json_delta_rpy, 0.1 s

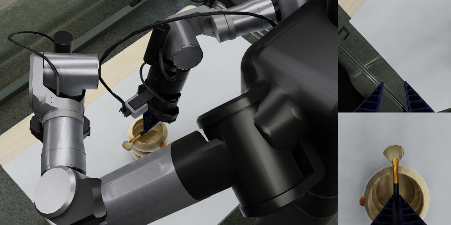R 344 116 112, 1 44 -90, 100 -2 0, 7. L 393 329 209, 13 14 -98, -63 -75 -19, 31. Camera -159 511 1203, 39 -36 -85, -69 -73 0

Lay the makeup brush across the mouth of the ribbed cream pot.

{"right": {"rotation": {"roll": 0.1, "pitch": 0.0, "yaw": -0.1}, "grip": 0.29}, "left": {"grip": 0.31}}
